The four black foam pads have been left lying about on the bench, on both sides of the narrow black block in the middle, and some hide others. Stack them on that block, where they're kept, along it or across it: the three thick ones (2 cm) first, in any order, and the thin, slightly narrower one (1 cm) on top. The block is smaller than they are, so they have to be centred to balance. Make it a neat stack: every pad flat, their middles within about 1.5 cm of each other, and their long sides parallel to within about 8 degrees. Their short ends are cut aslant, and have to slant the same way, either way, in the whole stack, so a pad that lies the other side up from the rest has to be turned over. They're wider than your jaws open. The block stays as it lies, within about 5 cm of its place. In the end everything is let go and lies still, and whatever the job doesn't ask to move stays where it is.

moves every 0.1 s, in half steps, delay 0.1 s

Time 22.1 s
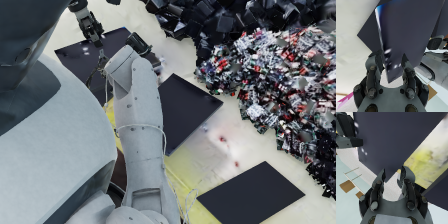C566 R458722376465585540571552453041e491688272 L446723407532589468535457417047e361645389

R592480437504482499500 L585482393494488494500
R594494430503480500500 L587494386494488494500
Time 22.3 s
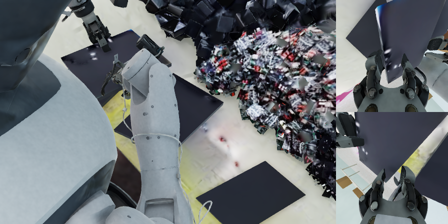C566 R467719369463584539575552458041e497689267 L454720400534589470541457419047e361646389

R592494431503480500500 L587494386494488494500
R592496431501482499500e588478438 L587492386494488494500
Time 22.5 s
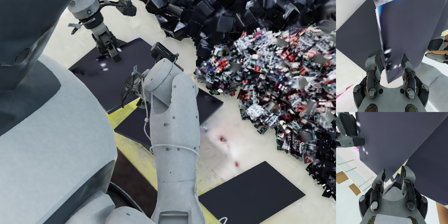C566 R477719362460584536577552464041e505688261 L461720391536589473547458422047e363650388

R591496430501482499500e589468437 L588488387494488494500
R594496427501480499500 L590486386494490491500
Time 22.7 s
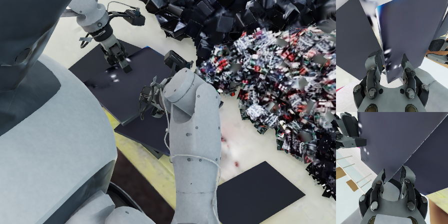C566 R484719356458584534579553468041e511687256 L467721385537589475551458425047e366654387

R591496427500480500500 L588486387494490491500
R578506437500484500500 L578496400494490494500
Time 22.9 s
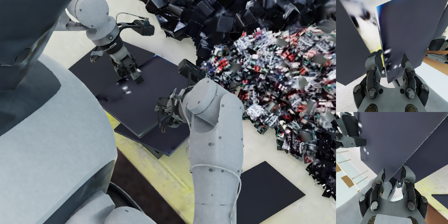C566 R496719347456584530582552476041e519683249 L477721374540589478557457430047e372661385

R567518445501486501500e551462452 L568506413496492496500
R534528466500490503500e543466466 L541516442496498496500e533544465
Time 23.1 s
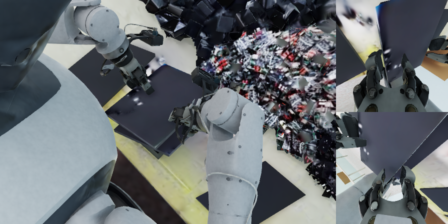C566 R505720341454584528583552480041e523680244 L483722366541589480561457433047e378666382

R511536483 L521522465497504494500e511532469
R492522494 L509514480
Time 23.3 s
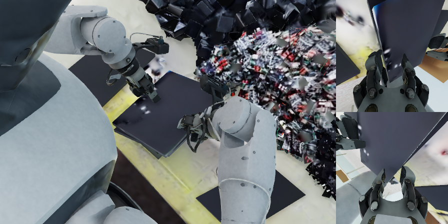C566 R509723338454585527584551482041e527677240 L487724362542588480560456433047e381670379

R487506499 L506500486
R487500501 L506494489
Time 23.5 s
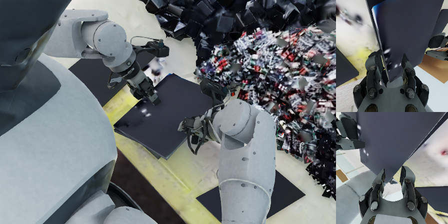C566 R509725337454585527584551482041e527677240 L487726362542588480560456434047e381671378

R487498501 L506494489
R486498500 L506494489
R486498500 L506494489
R487498501 L506494489
R487498501 L506494489
R489504500501500501500 L506498492
R492512497501502501500 L507502493497506497500
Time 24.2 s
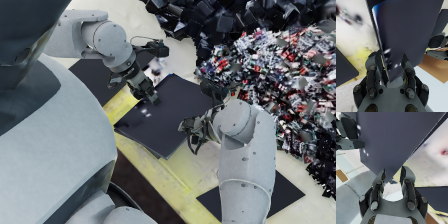C566 R509725337454585527584551482041e527677240 L487726362543588480560456434047e381671378

R497512489 L500504500497506497500
R506510483e528472480 L493502507
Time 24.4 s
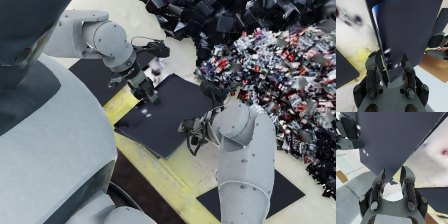C566 R509726337455585528584551481041e527677239 L487727362543588479559455433047e381671378

R519486473e544456471 L476482521
R537464461 L464462532
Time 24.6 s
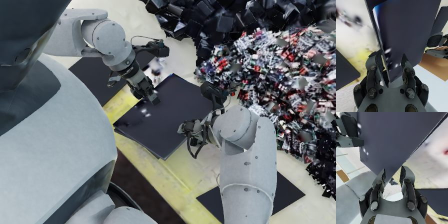C566 R509726337453583529583553482040e529675237 L487727362543587478557454432046e380671378

R503446506500506497500 L447456552499504501500
R460442548501510496500 L429460565496508501500
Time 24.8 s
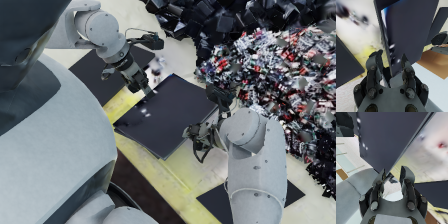C566 R512722333454584528583552480039e533671235 L482722366543587476557454432045e375667381

R420462576506506494500e510504561 L418488579496508501500e435456505
R408484589506506494500e500508576 L412514579494510503500e442460498
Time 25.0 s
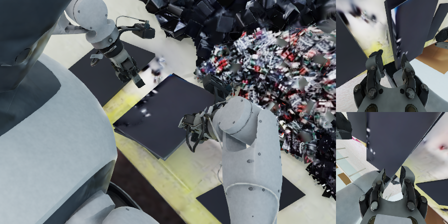C566 R507717339457585531583551476039e533672239 L474718373542587473554452430045e369662382

R406496587503506494500 L406530579494510506500
R403496593504508496500 L408528583496510504500
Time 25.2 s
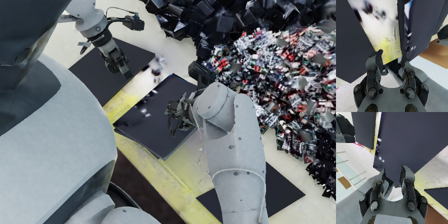C566 R499716348460586533583549474039e533673247 L465720381540586469550451429045e363657382

R400496590504508496500 L406526581494508506500
R400496590504508496500 L406526581494508506500
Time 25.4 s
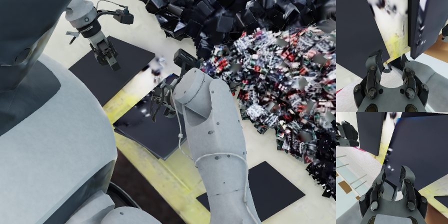C566 R490716357464586536583547471039e529675256 L456723389538586465547450427045e360653383

R400496593504508496500 L409526582494510503500
R399496591501508496500 L409526582494510503500
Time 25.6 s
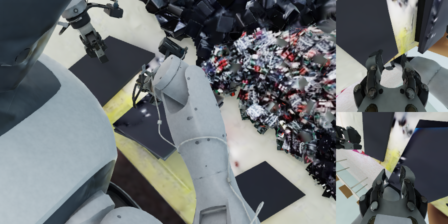C566 R481716367467586538583546468039e524677266 L447725397536585462544448426045e358650384

R406518584501508496500 L415530576496508504500
R413538580504508496500 L425534572496506504500
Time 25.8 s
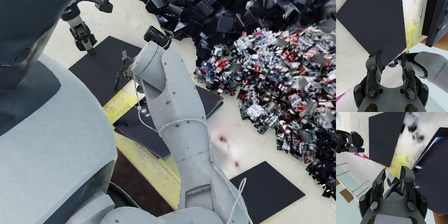C566 R472716376470586540582545465039e517678275 L438728404533585458541447425045e358649385

R440576545 L455538542496504501500
R465598515e428530495 L483540520e520504511
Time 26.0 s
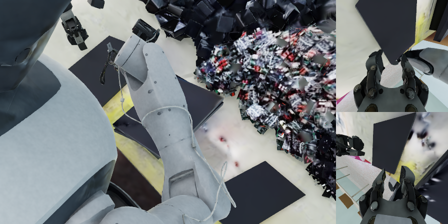C566 R466719383473586543582544463039e511679281 L431731410531585457539447425045e359649385

R489588497e446528486 L496532504e513496513
R489560494 L496520501
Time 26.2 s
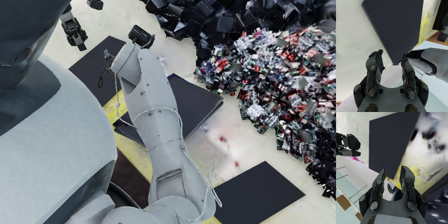C566 R463731385473586543583543464039e504682280 L430736412532584456539446425045e361650386

R497526500 L500508500
R500510497
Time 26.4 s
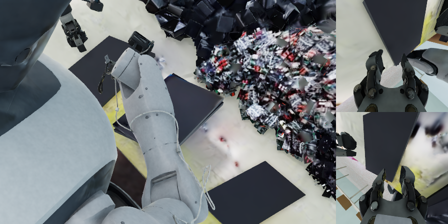C566 R462735385473586543582544464039e501683280 L429737412531584456539446425045e362650387

hold
hold
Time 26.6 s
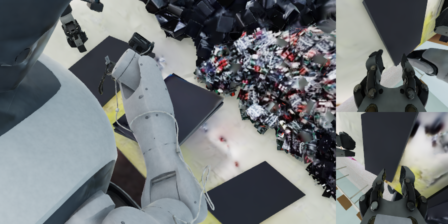C566 R462736385473586542582544463039e501683279 L429737412531584456539446425045e362650387

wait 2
R499518501500500500505 L501518499499500501494
R497534503500502500505 L501534496499500501494
R491542503 L506540489
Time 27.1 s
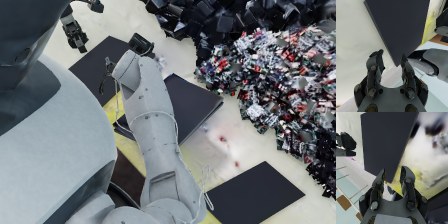C566 R462738385473586543582544464042e500683279 L429740412531584456539446425041e363652387

R486540506 L510538487
R483524511 L516520485e510502504
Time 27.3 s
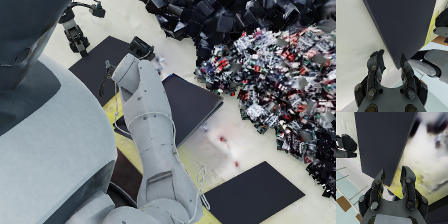C566 R461743386473586543582544463044e498684280 L430744411531584456540446426039e365654386

R479508515 L520504483e501492507
R480496517 L516494487
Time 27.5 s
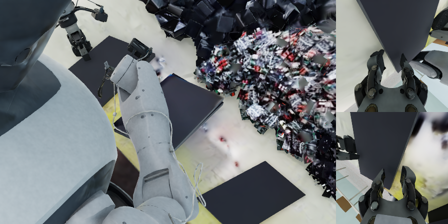C566 R459745387473586542582544462044e496683281 L432746409531584455540446426039e366654386

R486492514 L513494487
R491494508 L511496489
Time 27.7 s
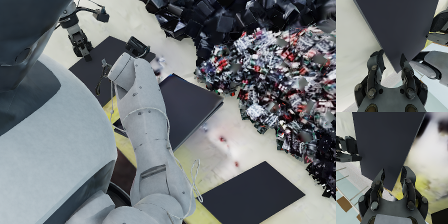C566 R458745388473587542582544462045e495683283 L433745409530585456540447426040e366654387

R491494506 L510496487
R490474504 L510478490
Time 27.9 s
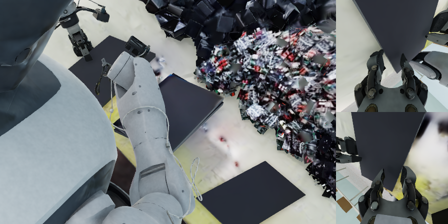C566 R458745388474587542582543462045e495683283 L433745409530585456541447425040e365653387

R490456504 L510460490
R490422507 L511430492
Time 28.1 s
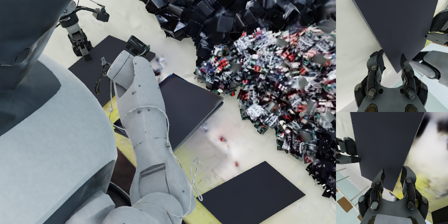C566 R458743388474587541581543461045e495683283 L432743409530585456541447425040e364652387

R490402507 L511408489
R500386500506496500500 L521394482
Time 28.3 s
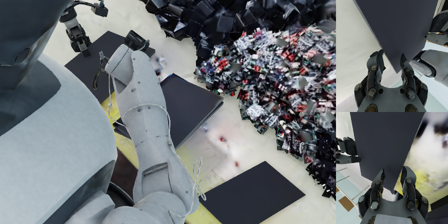C566 R458736388474587541581543460046e497682284 L433736409530585456541447426040e362648388

R509382489e527490504 L531390472
R536408465e537502478 L555412445499504496500e489458511
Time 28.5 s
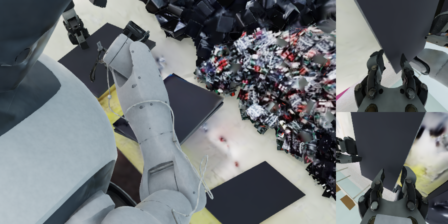C566 R459725387474587541581543461046e501681284 L434725408530585457542448426040e359642389

R553432445 L575438425499504496500e504484510
R571466430503500500500 L590466406496506496500
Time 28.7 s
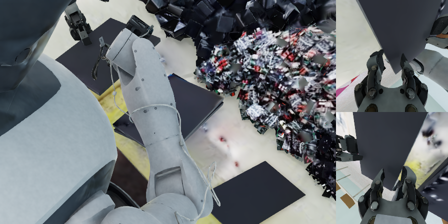C566 R462718384473587542582543462046e503681282 L437719406530586458543449426040e357638390

R577484424 L594482402496506493500
R575496417 L595490397496508493500
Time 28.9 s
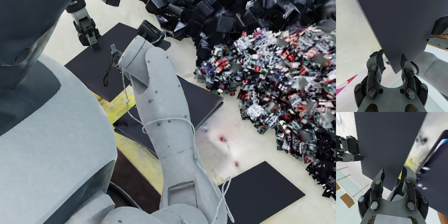C566 R470714377474587542582543462046e510681276 L445715398529586458543449425041e359639390

R574498416500500500500 L594490399494508494500
R574498416 L595490397494508494500
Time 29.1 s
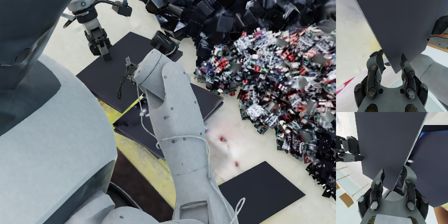C566 R481714367474587543581543461046e517682264 L456716388529586457542449425041e364646391

R573498417 L594490399497506494500
R573498417500500503500 L593488397497506494500
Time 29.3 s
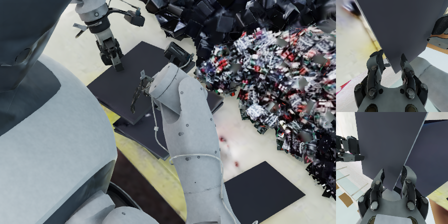C566 R489714358475587543581543461047e521681255 L465716380529586457542449425041e370651391

R574498416 L593488397494508494500
R563510427 L581498409494508494500e572534499
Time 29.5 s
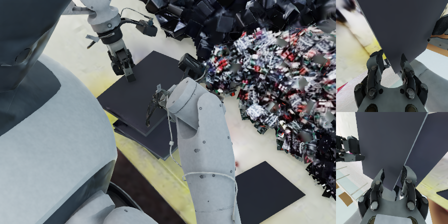C566 R498714350475587543581543460047e524680245 L473716371529586457541449425041e376656390

R551520438 L568508421496506496500e562526498
R521528462e513478451 L538518448497506497500
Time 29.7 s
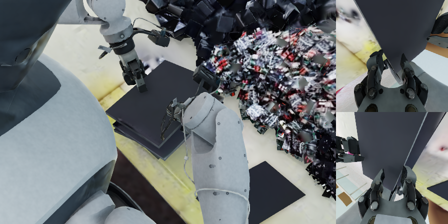C566 R505715343475587543581543460047e526678237 L481717364529585457540448425041e383660390

R502532482e510484473 L519522470496504496500
R490520493 L507512482
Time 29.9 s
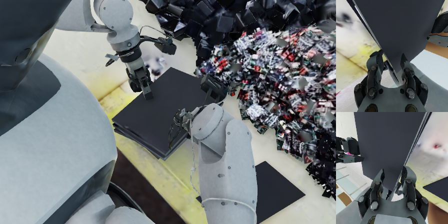C566 R509718340475587543581543460047e526676232 L484720361529585456539448424041e386661390

R487506496 L503502483
R486498500 L504494487
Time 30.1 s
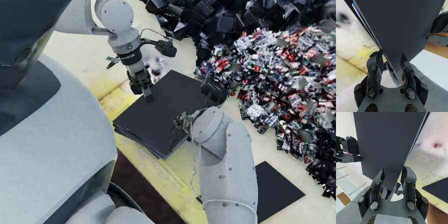C566 R509720339475587543581543460047e527675231 L484721361529585456539447425041e386662389

R486498500 L504494487
R487498501 L504494487
R487498501 L504494487
R486498500 L504494487
R486498500 L504494487
R489506500 L501500490
R490512499 L499504493
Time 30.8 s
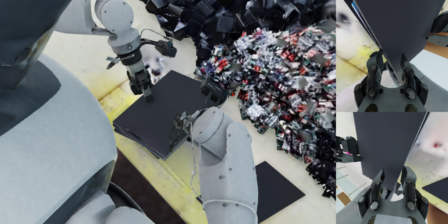C566 R509720339475587543581543460047e527675231 L484721361529585456539447425041e386662389

R499512490 L490504501
R507510482 L483504508
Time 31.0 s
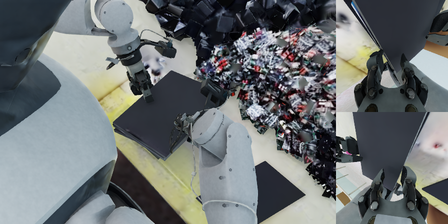C566 R509721339475587543581543460047e527676231 L484722361530585455538447424041e386662389

R526480472 L476476521
R538450465499502499500 L470448527
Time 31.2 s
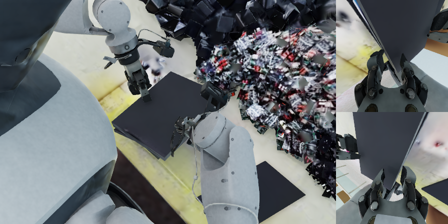C566 R509722338473586543581544462045e527675229 L482722361530584455537446424040e385662389

R558454448503512497500 L520444492504502496500
R574474433506522497500 L565454452509504492500e555506510
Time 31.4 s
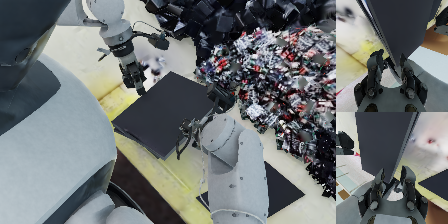C566 R514715333474586544580545460045e528671224 L480717364530584455538446424039e383659390

R578510417503526497500 L591470418507510487500e583520499
R577530416500528497500 L597490419509510489500
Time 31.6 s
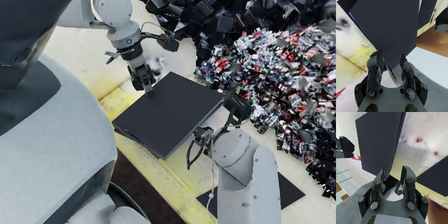C566 R522713327479585549577546455045e528666215 L488713358532584457534447422039e389660391

R573538411499528499500 L598498414507508490500
R574538413501526499500 L598498414507508490500
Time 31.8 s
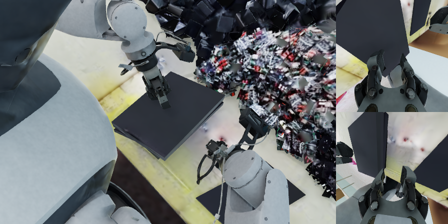C566 R530716319484584552572546448045e526660206 L498712349534584459530449419039e399663389

R574540410501526499500 L598498414509508489500
R574542410500528500500 L599500416509508489500
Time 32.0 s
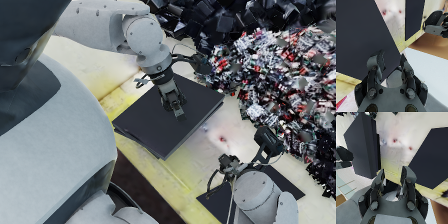C566 R538718311490583556567547443045e523654198 L509712341537584461526450417039e410665386

R571542410500528500500 L597500416507508490500
R574540413501528501500 L597500416507506490500
